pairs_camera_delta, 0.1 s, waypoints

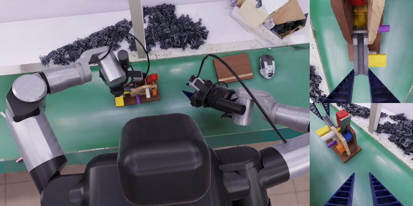R 132 -65 1057, -65 -28 70, 53 -83 16, 33. L -160 -67 1080, 1 20 98, 16 97 -20, 30. Camera 1159, 0 -20 -98

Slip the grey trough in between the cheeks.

R: position x=+0 y=+0 z=+0 rotation rx=-0.1 ry=+0.0 rz=+0.1 grip=-1 | L: position x=+7 y=-1 z=+5 rotation rx=-0.2 ry=-1.4 rz=+0.2 grip=-30
